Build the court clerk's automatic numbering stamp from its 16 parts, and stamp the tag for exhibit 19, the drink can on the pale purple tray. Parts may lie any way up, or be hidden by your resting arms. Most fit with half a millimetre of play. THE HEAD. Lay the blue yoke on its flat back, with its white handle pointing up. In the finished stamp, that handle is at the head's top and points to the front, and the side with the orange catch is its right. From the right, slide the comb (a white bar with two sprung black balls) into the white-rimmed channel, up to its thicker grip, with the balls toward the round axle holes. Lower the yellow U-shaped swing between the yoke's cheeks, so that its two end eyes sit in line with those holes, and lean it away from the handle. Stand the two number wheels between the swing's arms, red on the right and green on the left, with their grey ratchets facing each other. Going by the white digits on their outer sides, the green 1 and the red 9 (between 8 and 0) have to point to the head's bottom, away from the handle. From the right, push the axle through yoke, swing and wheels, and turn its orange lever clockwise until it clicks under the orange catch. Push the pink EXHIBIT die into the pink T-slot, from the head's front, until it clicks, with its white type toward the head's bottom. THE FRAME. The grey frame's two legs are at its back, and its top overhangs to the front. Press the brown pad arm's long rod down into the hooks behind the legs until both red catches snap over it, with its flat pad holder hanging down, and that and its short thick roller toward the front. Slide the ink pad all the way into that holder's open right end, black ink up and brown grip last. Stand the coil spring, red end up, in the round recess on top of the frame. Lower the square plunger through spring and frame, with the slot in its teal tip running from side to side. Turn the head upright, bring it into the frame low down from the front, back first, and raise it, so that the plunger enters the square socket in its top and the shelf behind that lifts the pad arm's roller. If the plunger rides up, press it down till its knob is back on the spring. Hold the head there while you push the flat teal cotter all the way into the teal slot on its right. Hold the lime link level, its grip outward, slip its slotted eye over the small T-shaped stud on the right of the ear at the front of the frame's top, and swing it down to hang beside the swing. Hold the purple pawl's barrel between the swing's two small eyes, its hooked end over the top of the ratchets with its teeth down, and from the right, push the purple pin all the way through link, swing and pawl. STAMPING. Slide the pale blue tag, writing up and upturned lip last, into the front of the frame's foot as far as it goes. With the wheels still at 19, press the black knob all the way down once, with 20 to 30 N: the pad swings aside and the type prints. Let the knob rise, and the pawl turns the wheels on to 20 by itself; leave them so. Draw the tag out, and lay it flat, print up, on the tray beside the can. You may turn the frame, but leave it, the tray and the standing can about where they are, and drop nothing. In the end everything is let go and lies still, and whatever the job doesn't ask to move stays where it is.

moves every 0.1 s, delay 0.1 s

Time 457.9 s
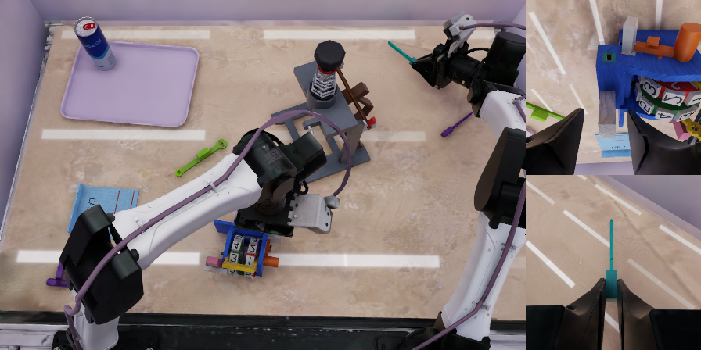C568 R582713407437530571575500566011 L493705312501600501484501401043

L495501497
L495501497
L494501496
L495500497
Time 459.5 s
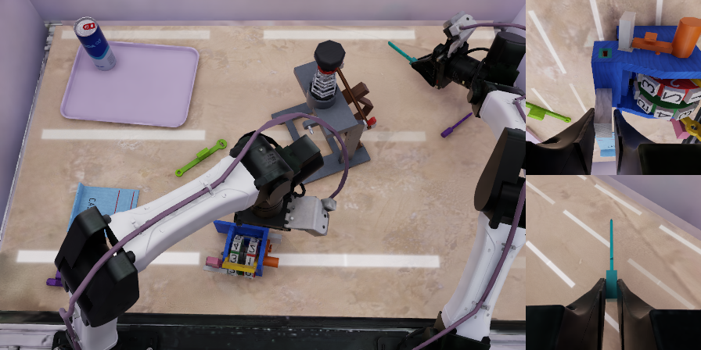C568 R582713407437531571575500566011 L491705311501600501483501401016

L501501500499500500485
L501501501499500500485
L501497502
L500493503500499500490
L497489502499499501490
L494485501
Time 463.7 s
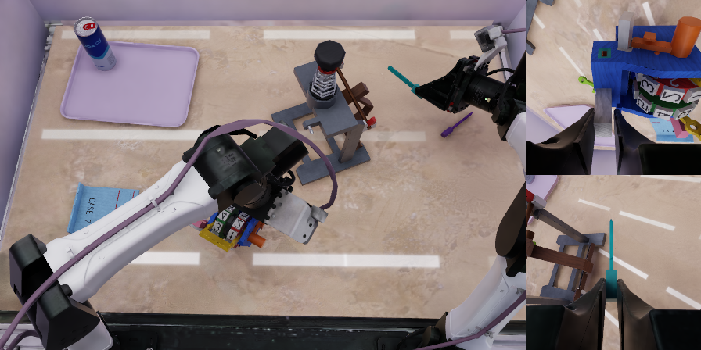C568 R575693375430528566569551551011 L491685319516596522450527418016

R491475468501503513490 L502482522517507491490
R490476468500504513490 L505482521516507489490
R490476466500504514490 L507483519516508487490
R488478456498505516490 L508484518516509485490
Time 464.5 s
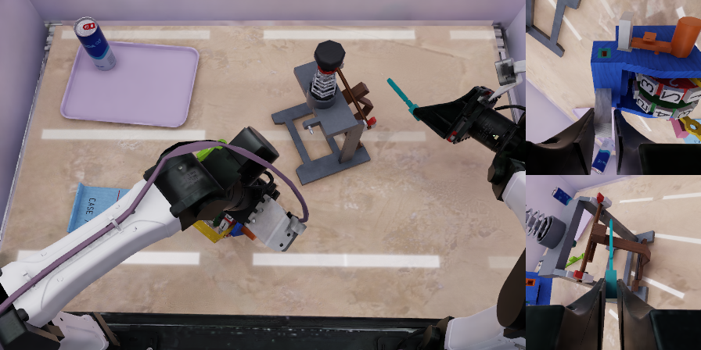C568 R568681355431512572559567545011 L490684321530590531443543430016

R492479460498510516490 L509477525520508483490
R493475463499510516490 L511475526521508482490
R492477461498509517490 L512474526522509481490
R495484472498508514490 L513474524520507483490
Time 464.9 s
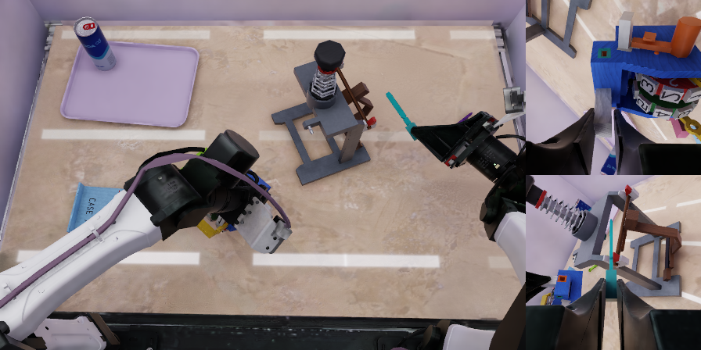C568 R564675342435503576551576541011 L488685323539585535442552437016

R495486472497508515490 L513471524521508483490
R494488469495508516490 L514469525522508482490
R492489462493509519490 L513470525523509480490
R491491465493508518490 L511468527525510477490
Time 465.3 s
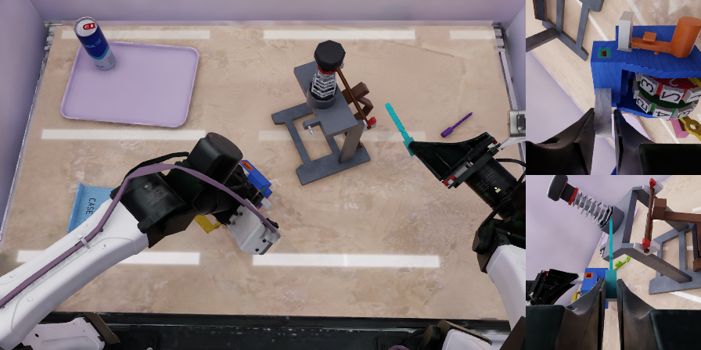C568 R560669332437496578542582538011 L487685325546580538442560444016

R490497472492507518490 L513465529527511475490
R490506479488506518490 L514462530529512473490
R490512481486505519490 L517458530531513471490
R484517484486504520490 L518458531530514470490
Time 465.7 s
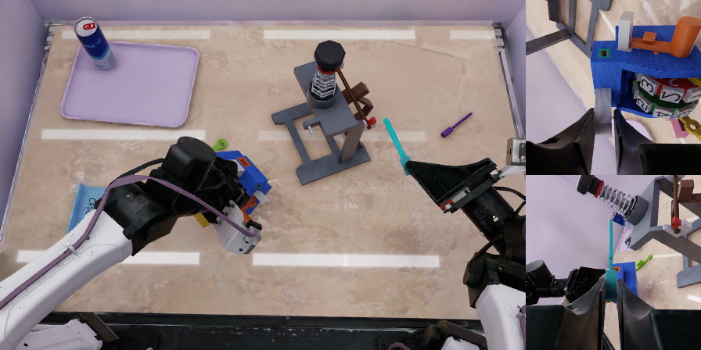C568 R556666322441490580532588535011 L485689328558571540447571453016

R480523488485503521490 L519459531530514469490
R479536499481502521490 L519455529530514469490
R482542509479503519490 L519452526531514470490
R490536513482504515490 L519451522530513474490
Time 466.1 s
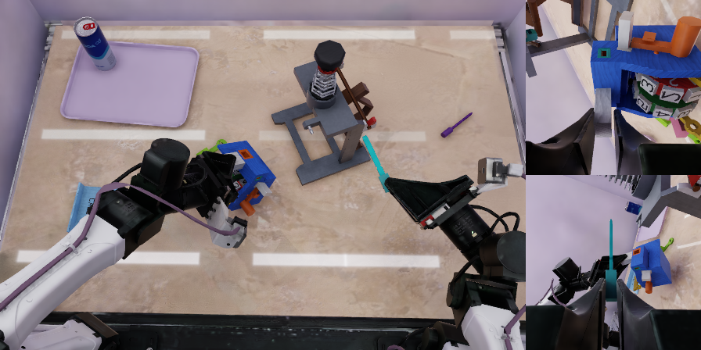C568 R548672318439490578515596524011 L485691333572555542459583462016

R491536514484504513490 L518452520528512475490
R492530511488503510490 L515453518526511476490
R490522507493502508490 L513455516525510477490
R491518505494501507490 L511456514523509478490
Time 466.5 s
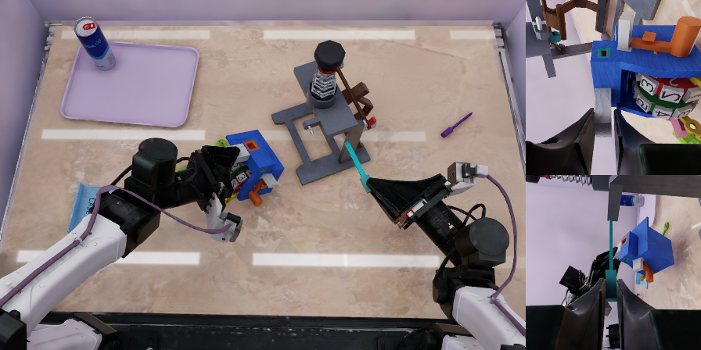C568 R544685323438500579505600503011 L487690336581542541468590470016

R495510502497502505490 L510456510522507481490
R498504499500503504490 L510453512523508478490
R500501498501503502490 L509452514525509477490
R501502497500503502490 L507454514525509478490
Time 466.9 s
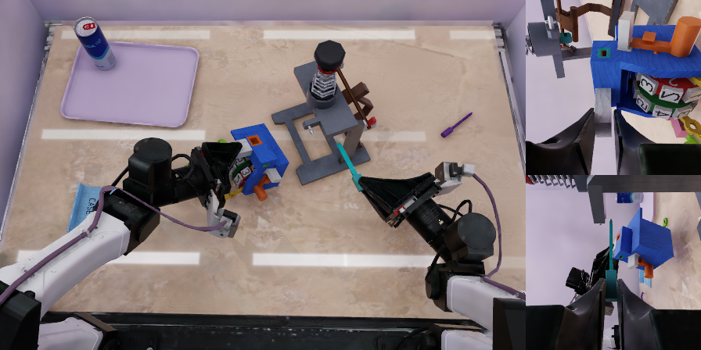C568 R542687324438499578501600502011 L488690339586532539477594474016

R501505497499503501490 L505454512525507480490
R501506497498503501490 L505451508526507481490
R501507497498502501490 L505450507526507481490
R501507497498502501490 L503453508526507482490
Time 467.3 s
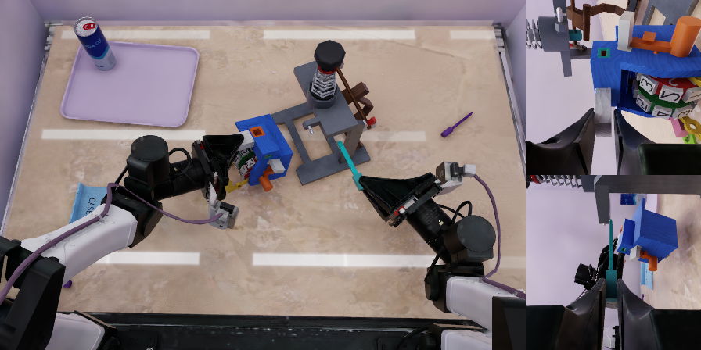C568 R542687324439499579500600502011 L489690343590522538485597479016

R501504499 L501455506525505484490
L500455502523504486490
R500498500 L500453498523504488490
L499453496522504489490
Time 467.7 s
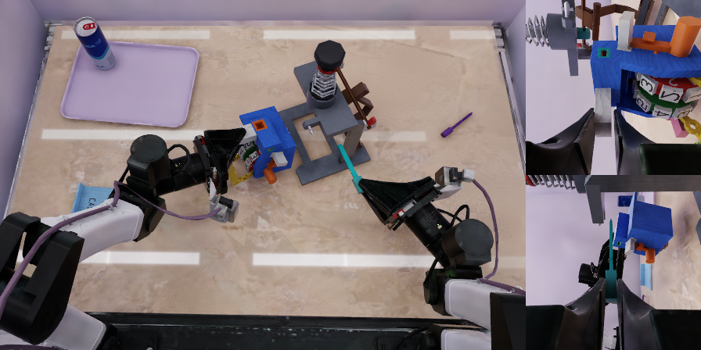C568 R542688324440499580500600501011 L490690346592515537491598482016

L498456496521503491490
L497460497519502492490
L498463497518501492490
L499463498518501493490
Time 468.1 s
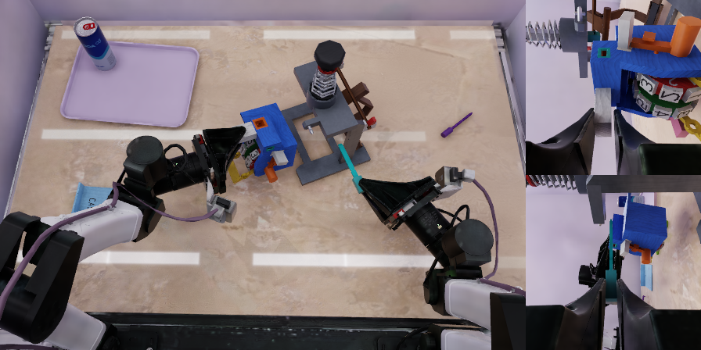C568 R542688324440499580500600501011 L489689345593511536494599485016

L500463500517501493490
L500464502516500494490
L500468502515499495490
L500472502513499496490
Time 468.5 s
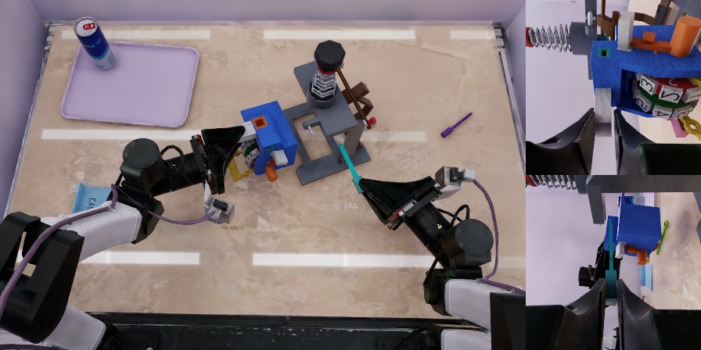C568 R542688324440499580500600501011 L490685344593507535496599491016

L499477502511499496490
L499481502509499497490
L499485501507499498490
L499491501504499499490
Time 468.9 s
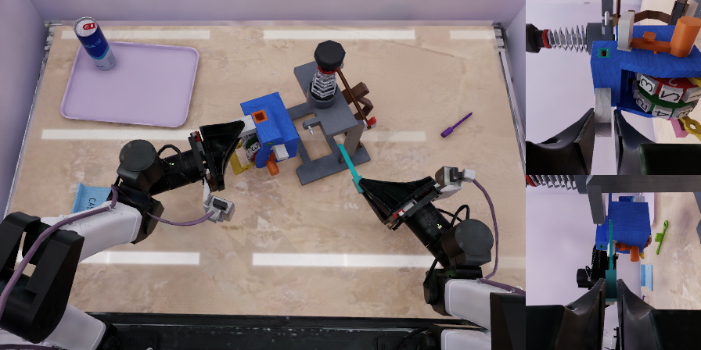C568 R542688324440499580500600501011 L490681345594501535499600498016

L499495501
L499497501
L499498501
L499498501
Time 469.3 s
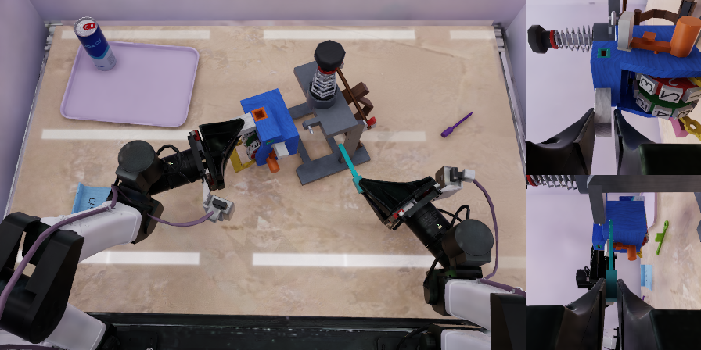C568 R542688324440499580500600501011 L490680345594500535500600500016

hold
hold
L500502502
L500502502
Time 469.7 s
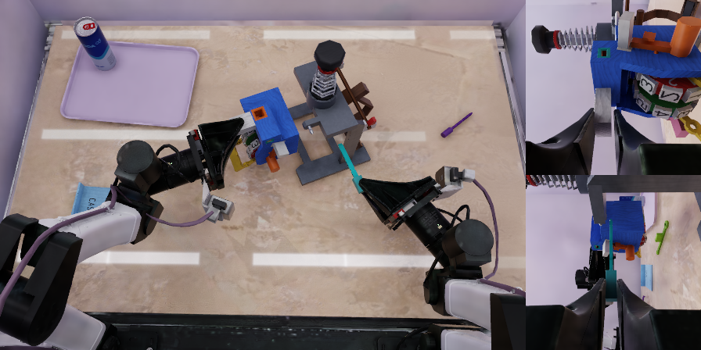C568 R542688324440499580500600501011 L489679345593500536500600500016

L500502502
L500503501
L500502501
L500502501
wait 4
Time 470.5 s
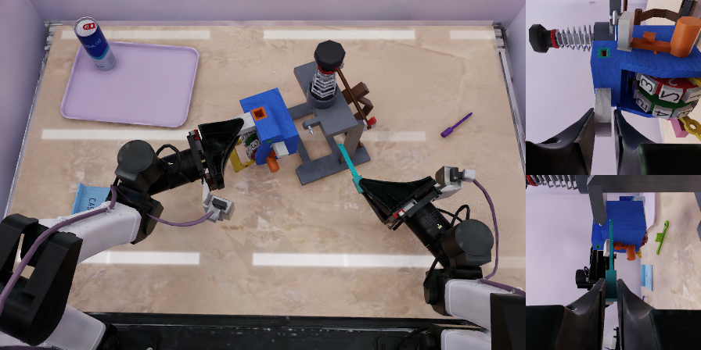C568 R542688324440499580500600501011 L489679345593500536500600499016

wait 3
L508501506503499498490
L515502512506497497490
L520511514506497497490
L522518514505498497490
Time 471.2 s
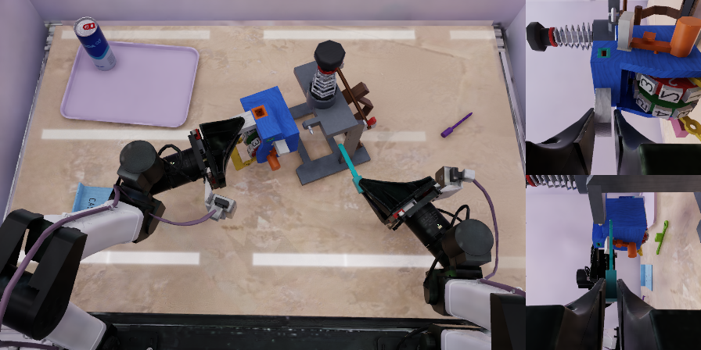C568 R542688324440499580500600501011 L491682347592500538500600501016

L522518511505499497490
L521514510505499497490
L523507510506500497490
L524502509506500497490
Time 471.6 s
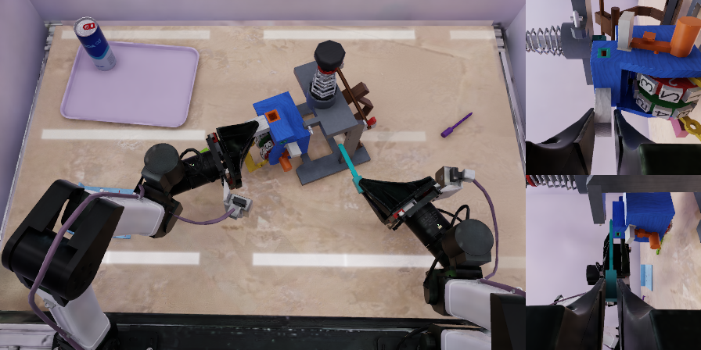C568 R542688324440499580500600501011 L497692350592501539499600499016

L518496506506500497490
L516499505504500498490
L515502503502501499490
L515505504501501499490
